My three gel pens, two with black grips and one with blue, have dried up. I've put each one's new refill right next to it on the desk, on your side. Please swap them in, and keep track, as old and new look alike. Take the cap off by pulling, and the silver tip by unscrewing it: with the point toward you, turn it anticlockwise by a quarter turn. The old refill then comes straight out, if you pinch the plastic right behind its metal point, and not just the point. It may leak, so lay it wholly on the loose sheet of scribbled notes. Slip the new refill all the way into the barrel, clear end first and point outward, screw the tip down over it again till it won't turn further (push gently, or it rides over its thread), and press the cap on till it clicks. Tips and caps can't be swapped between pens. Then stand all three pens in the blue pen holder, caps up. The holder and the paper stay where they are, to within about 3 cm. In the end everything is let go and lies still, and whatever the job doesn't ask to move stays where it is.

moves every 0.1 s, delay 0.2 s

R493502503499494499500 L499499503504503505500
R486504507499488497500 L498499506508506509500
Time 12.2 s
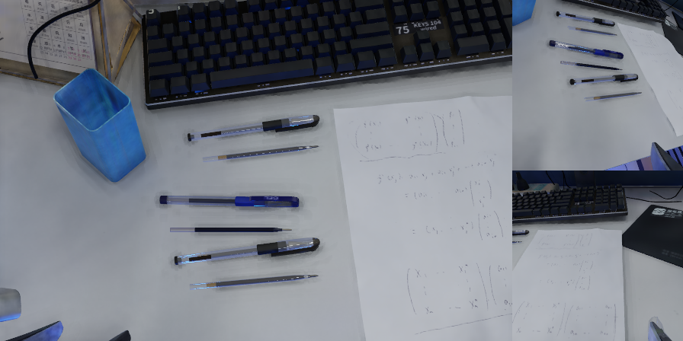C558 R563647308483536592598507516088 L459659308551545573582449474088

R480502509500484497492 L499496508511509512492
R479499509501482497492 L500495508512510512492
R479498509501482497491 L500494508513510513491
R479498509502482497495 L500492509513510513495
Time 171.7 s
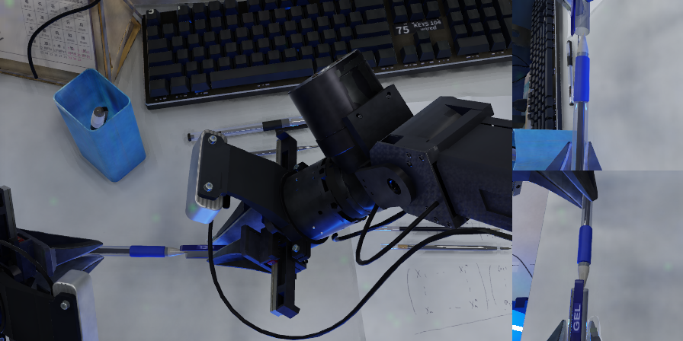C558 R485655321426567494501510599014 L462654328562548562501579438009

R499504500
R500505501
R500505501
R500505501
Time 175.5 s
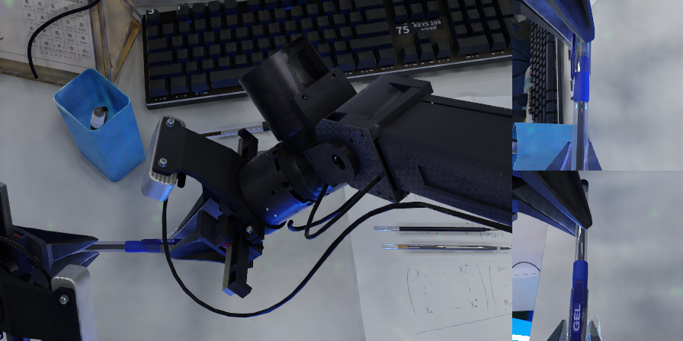C558 R476655323426565485502525597014 L461654329560549563501579438009

R494491494494497505490 L515497489499509495492
R496493495496497504490 L512498491499507496492
R498494495498498503490 L510498493500506496492
R500496496498499502490 L508498495500505497492
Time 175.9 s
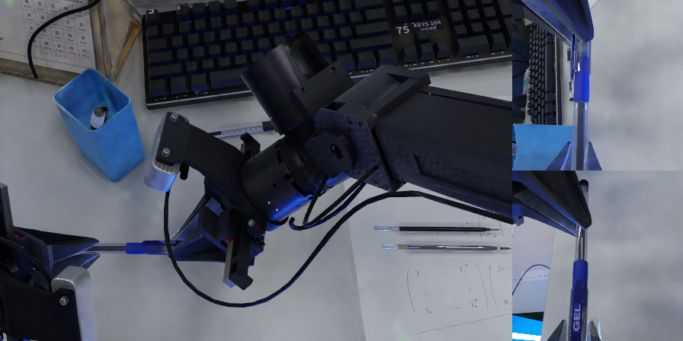C558 R476655322426564480502532595014 L461654328561549563501578438009

R502497496498499501490 L505499496500503498492
R504499497497499500490 L503499498500502499492
R503499497 L503499498
R503499497 L502499498
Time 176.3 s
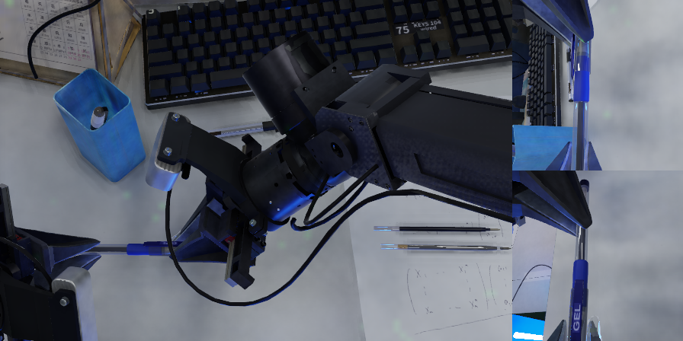C558 R477656322426563479502533594014 L461654328561549562501578438009

R502499498 L502500499
R502499498 L502499499
R502499498
R502499498
R501499498
R501500499
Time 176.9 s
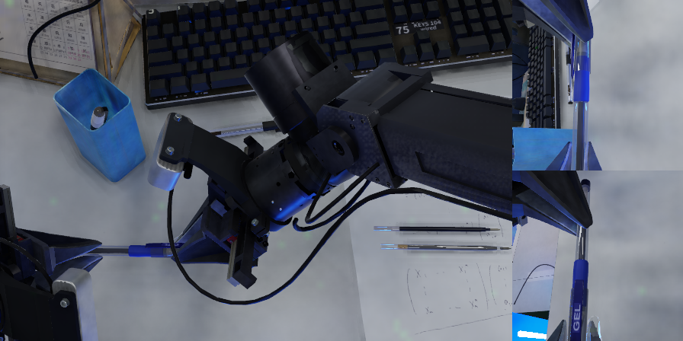C558 R477655322426563478502535594014 L462654328562548562501578438009

hold
hold
L500500500500500500518
L500500500500500500518
L490493491500500500514
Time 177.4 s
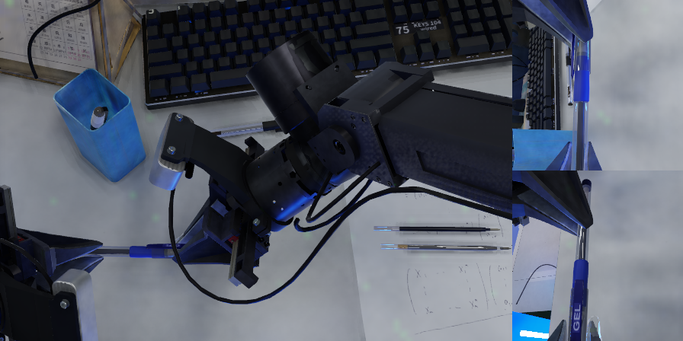C558 R477655321426563477502536593014 L462654328563548561501578438010

L479487482
L474485476
L485494483
R512491500 L496501491
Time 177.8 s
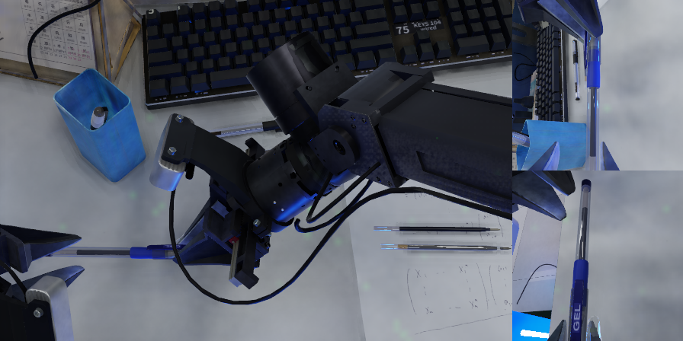C558 R477655321426563477502536593014 L457649324562547563501580439025

R524482500 L500503497
R522480499 L499502499
R515485503505498501490
R511490503508496500490
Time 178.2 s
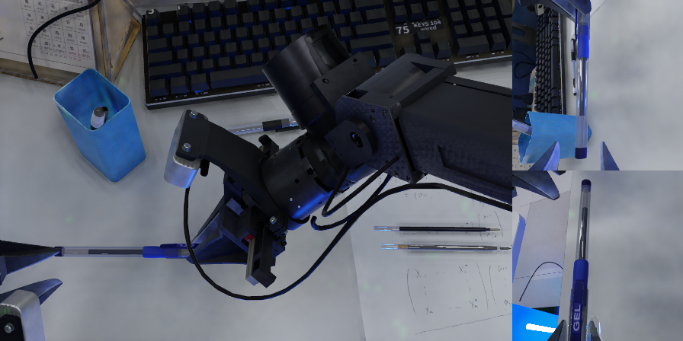C558 R482652321426563477502536593014 L455648321563548561501579438025

R504492505514493499490
R499493511519492499490
R495495514521491499490
R493497512520491499490
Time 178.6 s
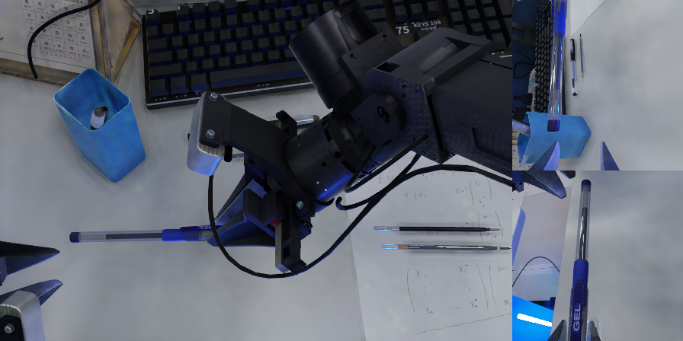C558 R486648323427565481497525597014 L455648321563548561501578438025

R493499511520491499490
R493501511519491498490
R492500513519491498490
R492499513519491498490
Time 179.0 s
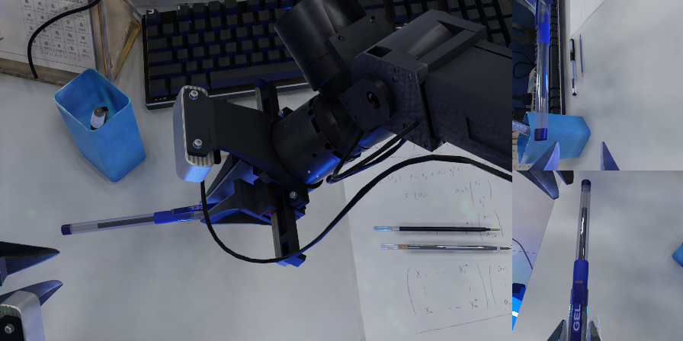C558 R484646327429569489486502599014 L455648321563548561501578438025

R492499512519491498490
R492498511519491498490
R492498512519491497490
R491497513519491497490
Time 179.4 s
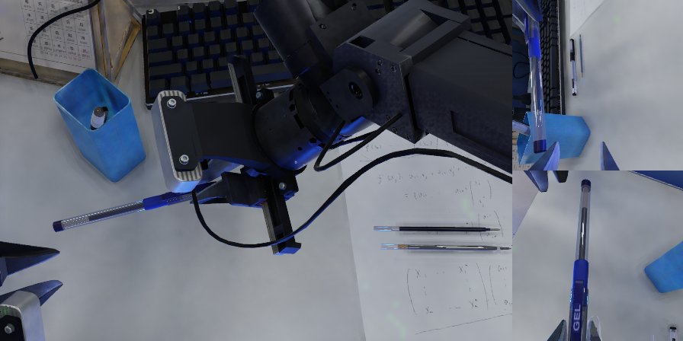C558 R481645331431572497475480595014 L455648321563548561501578438025

R492497513519492497490
R493497512518492497490
R492496512519491497490
R491494513519491497490
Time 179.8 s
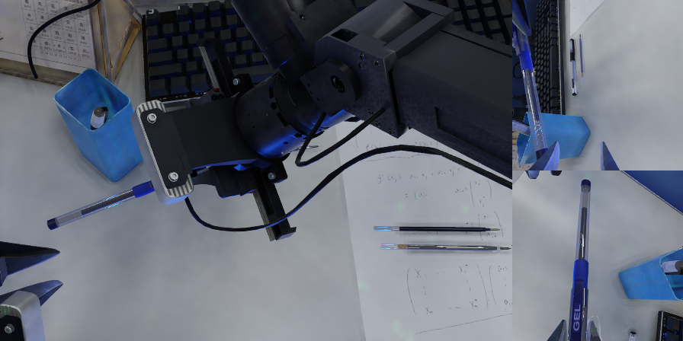C558 R479643335433574506464461585014 L455648321563548561501578438025

R491493513519491496490
R492493513519492496490
R493493512519492495490
R492493512519491495490
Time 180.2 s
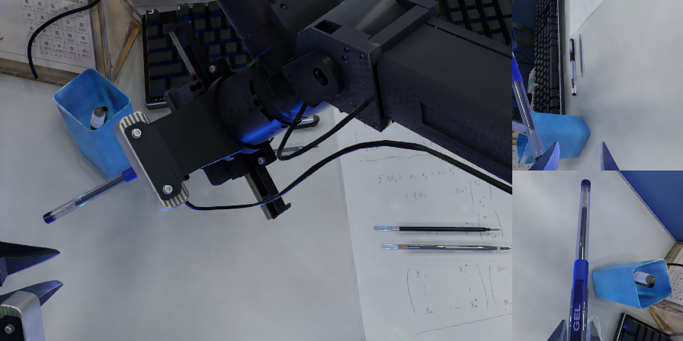C558 R476641339434574514453445569014 L455648321563548561501578438025

R492490512519491495490
R493490512518492494490
R493488511518492494490
R493487511518492493490
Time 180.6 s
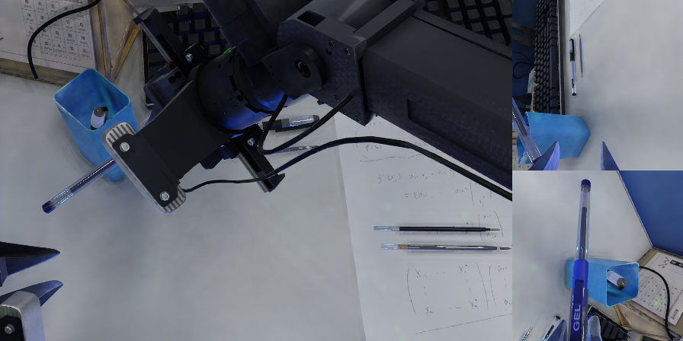C558 R474637343436573523443434549014 L455648321563548561501578438025

R494485511518492493490
R494484511518492493490
R494484510518492493490
R494484510518493492490
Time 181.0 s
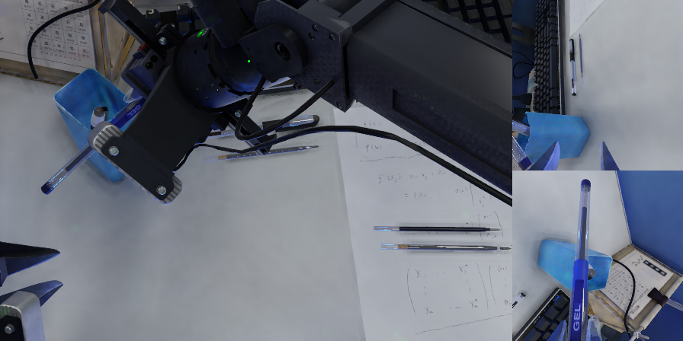C558 R471631347437571532434430528014 L455648321563548561501578438025

R495483510518493492490
R495483510518493492490
R495484510518493491490
R495485509518493491490
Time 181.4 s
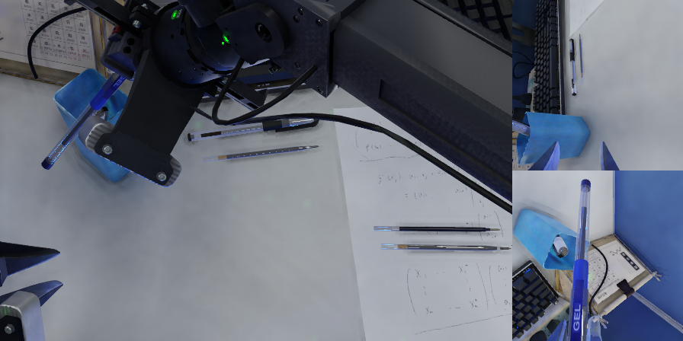C558 R469624350439568540427432505014 L455648321563548561501578438025

R495487509518493490490
R495487509518494490490
R496489509518494490490
R496491508517494490490
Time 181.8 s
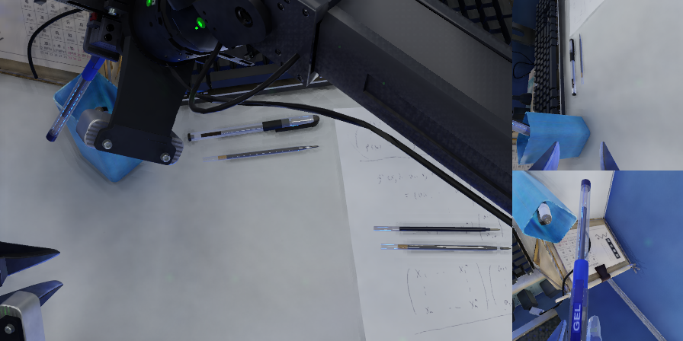C558 R467618353441565549421441484014 L455648321563548561501578438025

R496493509517494490490
R495494509518495489490
R495494509518495489490
R495493509519495490490
